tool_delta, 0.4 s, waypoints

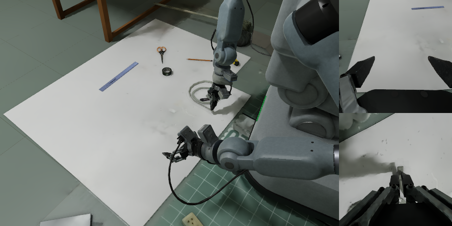R 226 1032 935, -12 96 -25, -88 -22 -41, 6. L 11 836 576, -61 60 52, 65 0 76, 101. Camera 1064, 0 75 66, 100 0 0

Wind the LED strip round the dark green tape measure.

R508464496503499476494
